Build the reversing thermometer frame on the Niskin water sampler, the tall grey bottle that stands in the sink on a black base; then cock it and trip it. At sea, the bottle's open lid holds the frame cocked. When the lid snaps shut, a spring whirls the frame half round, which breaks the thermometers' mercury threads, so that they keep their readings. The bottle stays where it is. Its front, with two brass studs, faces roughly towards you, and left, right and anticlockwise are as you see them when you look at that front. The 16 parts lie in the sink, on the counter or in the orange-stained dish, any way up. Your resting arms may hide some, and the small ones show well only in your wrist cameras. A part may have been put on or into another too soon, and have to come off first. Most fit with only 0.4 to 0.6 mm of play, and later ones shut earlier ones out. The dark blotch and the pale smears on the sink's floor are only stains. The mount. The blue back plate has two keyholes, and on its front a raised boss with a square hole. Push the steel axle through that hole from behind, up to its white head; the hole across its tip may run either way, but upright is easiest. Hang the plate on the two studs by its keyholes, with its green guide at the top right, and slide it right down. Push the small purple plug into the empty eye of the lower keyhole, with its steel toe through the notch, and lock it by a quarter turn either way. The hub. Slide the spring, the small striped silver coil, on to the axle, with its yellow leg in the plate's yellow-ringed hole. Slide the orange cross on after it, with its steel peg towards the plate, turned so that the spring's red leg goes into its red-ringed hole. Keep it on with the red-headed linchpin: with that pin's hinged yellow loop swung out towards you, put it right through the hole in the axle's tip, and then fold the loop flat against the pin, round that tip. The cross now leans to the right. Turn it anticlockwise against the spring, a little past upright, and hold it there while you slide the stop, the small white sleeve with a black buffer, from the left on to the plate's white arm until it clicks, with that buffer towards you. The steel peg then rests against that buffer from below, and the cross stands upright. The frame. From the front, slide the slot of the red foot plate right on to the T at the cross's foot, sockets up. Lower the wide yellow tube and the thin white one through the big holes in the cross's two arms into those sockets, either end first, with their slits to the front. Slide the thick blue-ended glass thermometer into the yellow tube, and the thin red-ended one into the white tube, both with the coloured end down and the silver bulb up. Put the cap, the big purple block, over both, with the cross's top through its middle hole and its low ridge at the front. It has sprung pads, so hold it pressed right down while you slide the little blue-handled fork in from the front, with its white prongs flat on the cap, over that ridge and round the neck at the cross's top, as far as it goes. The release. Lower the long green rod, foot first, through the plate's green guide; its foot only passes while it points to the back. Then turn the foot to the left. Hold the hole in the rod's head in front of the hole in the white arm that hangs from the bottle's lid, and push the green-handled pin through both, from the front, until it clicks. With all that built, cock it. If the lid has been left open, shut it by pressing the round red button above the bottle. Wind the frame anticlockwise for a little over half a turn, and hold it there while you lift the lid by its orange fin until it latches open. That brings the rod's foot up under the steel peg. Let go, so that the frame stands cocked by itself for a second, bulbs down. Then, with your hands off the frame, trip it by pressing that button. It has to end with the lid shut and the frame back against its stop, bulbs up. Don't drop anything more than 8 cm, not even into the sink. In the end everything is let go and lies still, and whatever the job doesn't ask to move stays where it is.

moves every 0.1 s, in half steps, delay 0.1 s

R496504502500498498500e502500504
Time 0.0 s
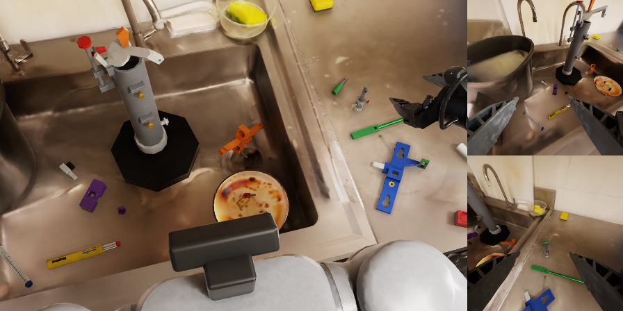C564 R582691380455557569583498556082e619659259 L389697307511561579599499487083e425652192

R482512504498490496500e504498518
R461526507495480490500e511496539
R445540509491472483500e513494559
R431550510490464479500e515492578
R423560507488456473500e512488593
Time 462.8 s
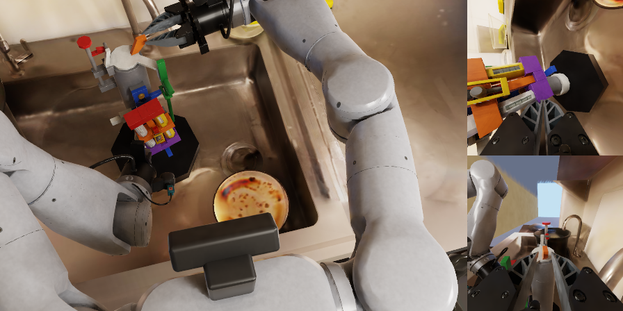C564 R458678396407511466466500594020e549658349 L452737370501553585497585448000e417633315

R496502500500502500480
R500500500500500500492
R502500500500500500492
R502500500500500500492
R498496500
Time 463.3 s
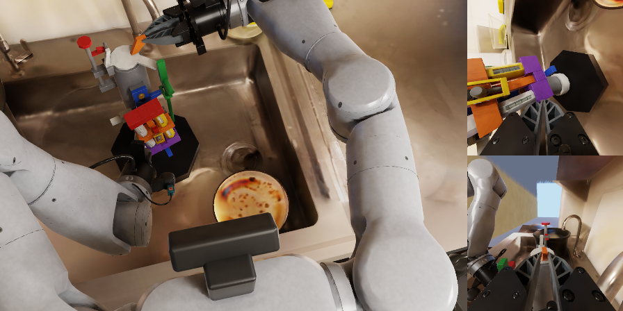C564 R457678396406511466466500594009e549657350 L452737370501553585497585448000e417633315

R496490498502500498492
R492482495503500494492
R491474493
R487470493502500496492
R485472491
R481472490502500496491
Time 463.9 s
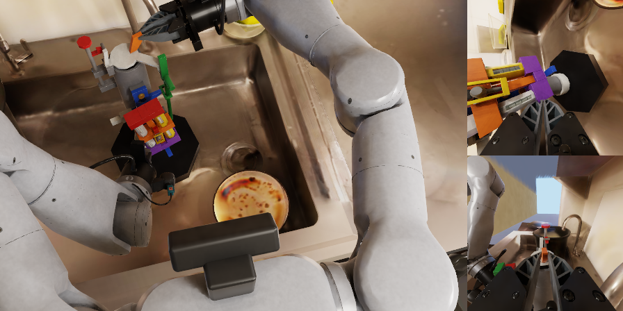C564 R455674395407516467467500594009e551653350 L452737370501553585497585448000e417633315

R481474488
R479474488502498496491
R481478488
R481480488502498498491
R483484490
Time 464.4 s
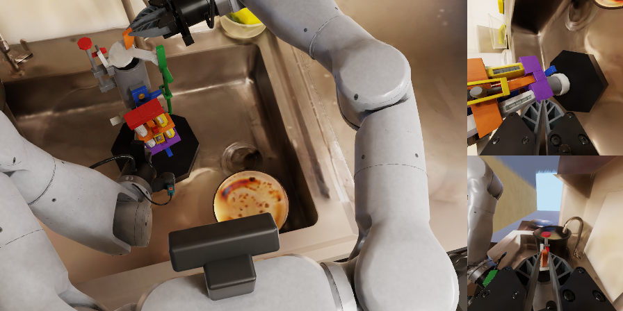C564 R452670393408521467466500594009e552649350 L452737370501553585497585448000e417633315

R483486490500500498491
R485488491
R491492493
R496496498
R496498498
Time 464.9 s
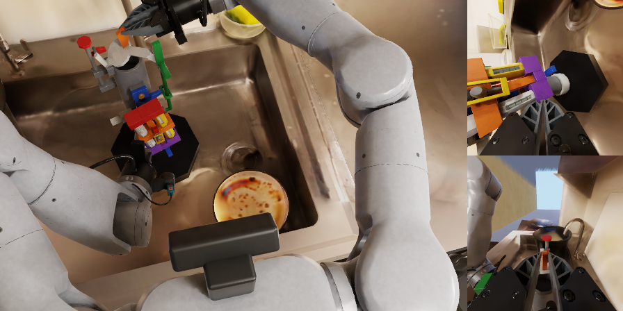C564 R450669392408521467467500594009e552647350 L452737370501553585497585448000e417633315

R496498498
R496498498
R496498498
R496498498
R496498498
R498498498500500500517
R500498498500500500517
R512498503500500500513
R523500510
R529500515
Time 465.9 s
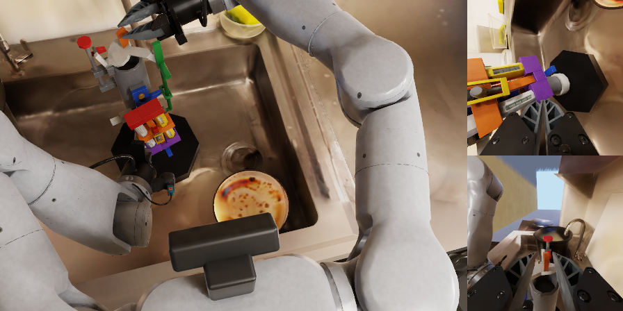C564 R451668392408521467466500594025e552647350 L452737370501553585497585448000e417632315

R531500515 L498498498
R531500515 L494496497498502500500
R531500515 L492496497496502500500
R531502513 L490494497
R531504509 L490494497496500498500
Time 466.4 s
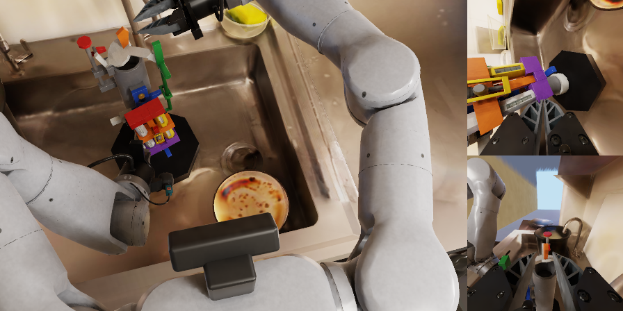C564 R459668395408521467466500594025e556647350 L451736369502554584496584446000e417630314

R534504505 L490496495494500497500
R534504503 L488494497
R534502503 L490494497496500498500
R528502502 L492496497
R526502498 L490494499496498500500
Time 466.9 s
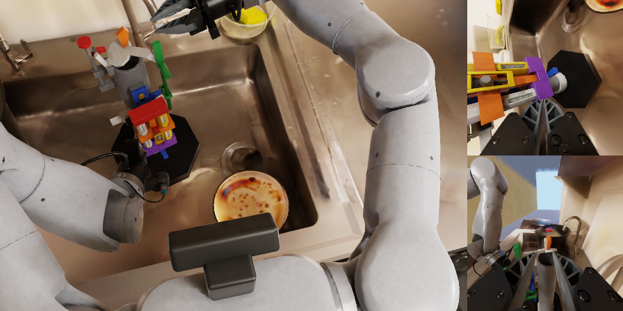C564 R466669395408521467466500594025e561647349 L450735368503557582497582443000e416626312

R529504494 L490496497
R533506493 L490494497496500498500
R533506493 L490496495
R533504495 L488494497496498500500
R522502498 L492498497
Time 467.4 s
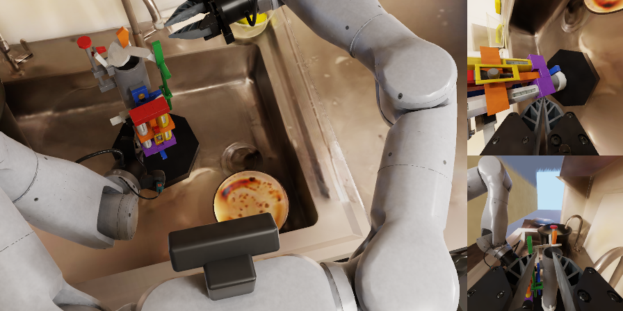C564 R472669393408521467466500594025e567646348 L448734368504560580498580440000e416623310

R521504494 L491494493
R521506490 L489494485
R527506490 L489492483
R525504490 L489492487
R523504490 L489492489
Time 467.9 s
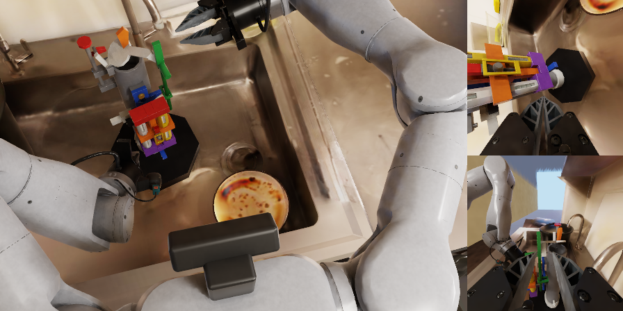C564 R476670390408521467466500594025e573646346 L447733365504561580498580440000e415621308

R521504492 L491492489
R519504494 L493494489
R515504493 L493494489
R513504493 L491494489
R513504493 L491494491
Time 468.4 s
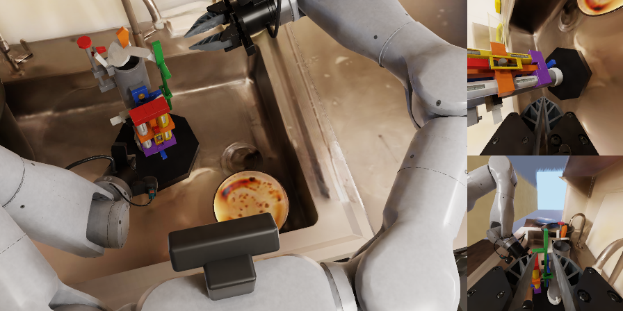C564 R480671388408521467466500594025e578645344 L445731362504561580498580440000e414619307

R512502495 L493494491
R512502495 L493494491
R510502495 L493496493
R508504497 L495496494
R508504497 L495496494
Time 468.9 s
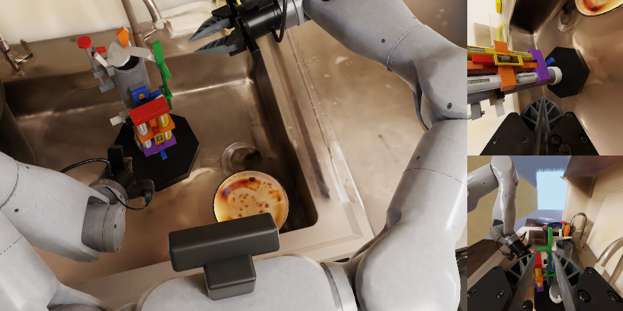C564 R482671386408521467466500594025e581645343 L444730360504560580498580440000e413618305

R508504497 L495496494
R508502497 L494496495
R508502497 L494496495
R508502497 L494496495
R508502497 L495498494
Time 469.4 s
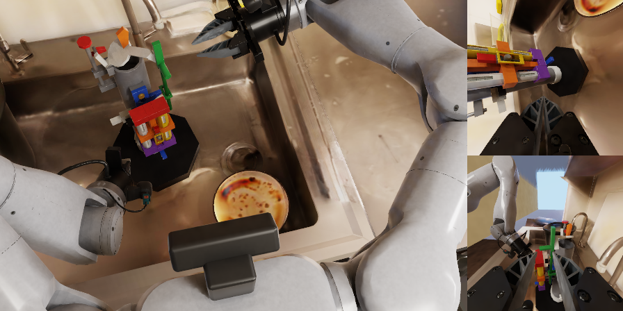C564 R483672385408521467466500594025e582645342 L444729359504561580498580439000e413617304

R508502497 L495496494
R508504497 L495496494
R508504497 L494496495
R508502499 L494498495
R506502501 L496498498
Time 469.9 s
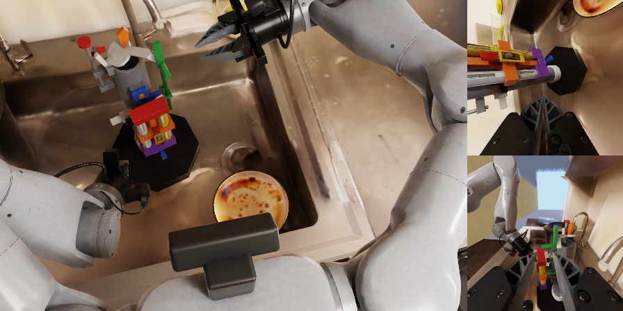C564 R485672384408521467466500594025e584645341 L443728358504560580498580440000e413614303

hold
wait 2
L495474508495510510500
L493446515490520519500
L490424527492526523500
L490422527494526526500
